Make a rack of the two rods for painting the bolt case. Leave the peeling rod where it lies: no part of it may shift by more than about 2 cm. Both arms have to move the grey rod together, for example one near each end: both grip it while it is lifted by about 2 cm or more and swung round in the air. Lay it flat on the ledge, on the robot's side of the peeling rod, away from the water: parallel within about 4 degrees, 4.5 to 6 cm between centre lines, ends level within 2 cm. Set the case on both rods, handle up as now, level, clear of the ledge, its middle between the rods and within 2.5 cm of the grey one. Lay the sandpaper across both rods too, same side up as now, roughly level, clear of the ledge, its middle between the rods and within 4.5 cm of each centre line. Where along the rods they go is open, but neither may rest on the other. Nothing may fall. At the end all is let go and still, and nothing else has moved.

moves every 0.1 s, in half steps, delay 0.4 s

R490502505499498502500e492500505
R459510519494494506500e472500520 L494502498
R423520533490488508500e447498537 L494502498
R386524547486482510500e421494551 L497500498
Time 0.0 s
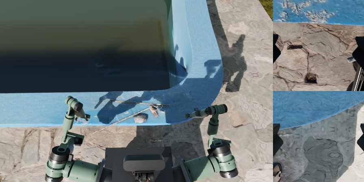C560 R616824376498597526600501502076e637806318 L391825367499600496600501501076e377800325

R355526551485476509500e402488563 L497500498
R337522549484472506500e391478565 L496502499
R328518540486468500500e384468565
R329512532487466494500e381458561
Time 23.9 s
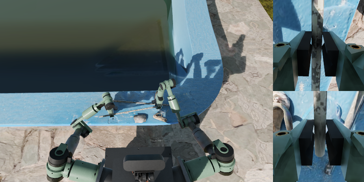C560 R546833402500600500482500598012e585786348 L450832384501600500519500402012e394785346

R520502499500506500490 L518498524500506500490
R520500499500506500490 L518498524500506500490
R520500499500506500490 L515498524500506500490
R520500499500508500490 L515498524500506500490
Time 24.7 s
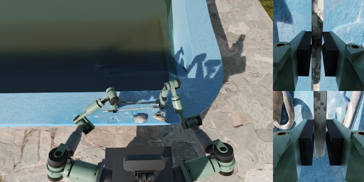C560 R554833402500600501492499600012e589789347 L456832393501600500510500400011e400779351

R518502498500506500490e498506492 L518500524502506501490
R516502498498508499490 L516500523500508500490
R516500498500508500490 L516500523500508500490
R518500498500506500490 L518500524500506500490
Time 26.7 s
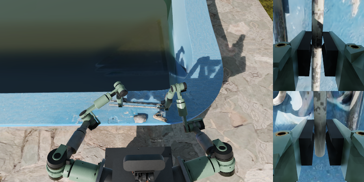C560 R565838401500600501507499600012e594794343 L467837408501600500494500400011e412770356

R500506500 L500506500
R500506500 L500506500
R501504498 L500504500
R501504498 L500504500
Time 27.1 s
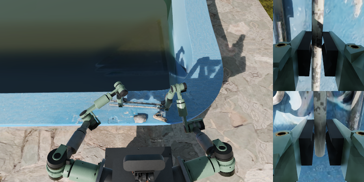C560 R566839401500600501507499600012e595794342 L468838408501600500494500400011e412770356

R500506500 L502504501
R500506500 L499506502
R500504500 L499504502
R500504500 L500504500
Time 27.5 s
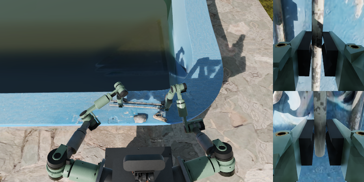C560 R566840401500600501507499600012e595795342 L468839408501600500494500400011e412770356

R500504500 L500506500
R498506499 L500506500
R500506500 L499504502
hold
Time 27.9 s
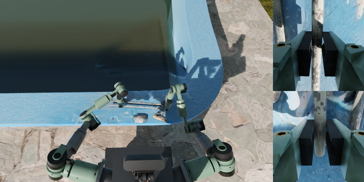C560 R566841401500600501507499600012e595795342 L468840408501600500494500400011e413771356

hold
hold
hold
R499502497 L501504498
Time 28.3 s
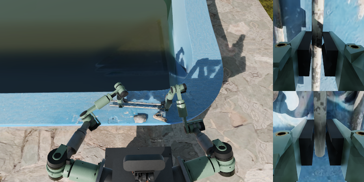C560 R566842402500600501507499600012e595795341 L468841408501600500494500400011e413771355

R501504496 L499506497
R499504497 L499504497
R499504497 L499504497
R499504497 L499504497
R499506497 L498504499
R499504497 L500504500
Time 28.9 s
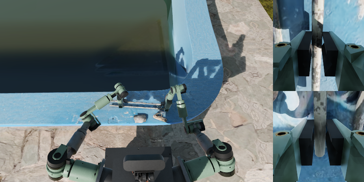C560 R566843401500600501507499600012e595796341 L468842408501600500494500400011e413772355

R499502497 L501504498
R501504498 L501504498
R500504500 L500504500
R500504500 L500504500
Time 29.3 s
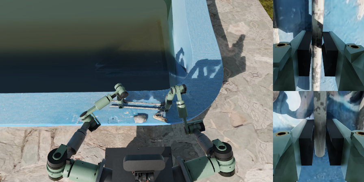C560 R566844401500600501507499600012e595796340 L468843407501600500494500400011e413772355

R500504500 L500504500
R500506500 L500506500
R500506500 L500506500
hold
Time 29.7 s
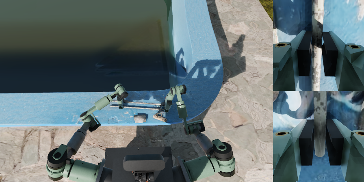C560 R566845400500600501507499600012e595797340 L468844407501600500494500400011e413773355

hold
hold
hold
hold
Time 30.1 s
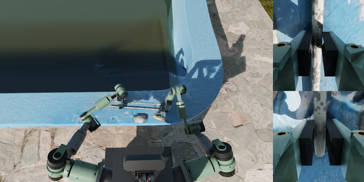C560 R566846400500600501507499600012e596797339 L468844407501600500494500400011e412773354

R500500500500500500523 L500500500500500500525
R500500500500500500523 L500500500500500500525
R500500500500500500521 L500500500500500500522
R500500500498500499506 L500500500500500500506
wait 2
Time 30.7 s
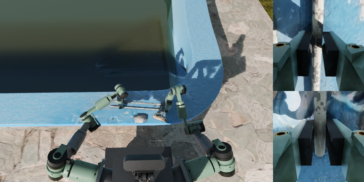C560 R566846400500600501507499600021e596797339 L468844407501600500494500400020e412773354

hold
R500488500 L500488500
R500476500 L500476500
R500472500 L500472500
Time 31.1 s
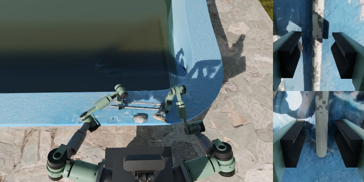C560 R566846400501600500508500600034e595797339 L468844407501600500494500400034e413773354

R500470500 L500470500
R500480500 L502480501
R500480500 L502480501
R500476500 L500474500
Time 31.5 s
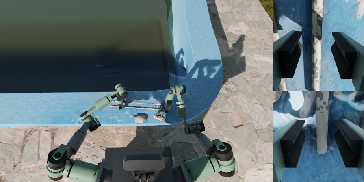C560 R566844400501600499507500600034e595796340 L467842407500600500493500400034e413772355

R499470502 L500470500
R499476502 L500476500
R500488500 L500488500
hold
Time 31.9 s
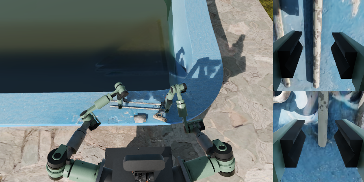C560 R566839399501600499507500600034e595795342 L467837407500600500493500400034e413770356

hold
hold
R499498502502502501500e503500499
R494494501503504502500e508500503
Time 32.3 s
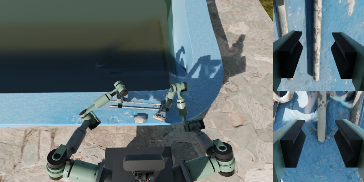C560 R566835400501600500507500600034e594793344 L467833407500600501493501400034e413769357

R487492498504506501500e514498504
R481490497506510502500e521498509
R477488492506512502500e527498510
R477490485505514503500e531496511
R476494477503514502500e536496511
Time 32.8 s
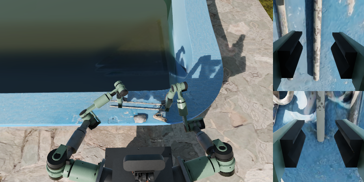C560 R565834400500600501510499600034e596793344 L467833407500600501493501400034e412769357

R479498470502512501500e537494512
R482502462499512502500e538494511
R489508455497514501500e538496508
R494510451496512499500e536494507
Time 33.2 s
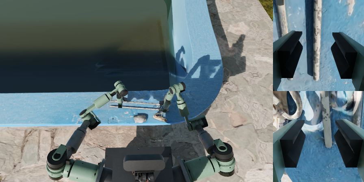C560 R560833396499600504520496598034e601793346 L467833407500600501493500400034e412769357

R498512451494510498500e532494506
R503512459495510497500e527494506
R505510467495506497500e520496506
R503506481e512496503
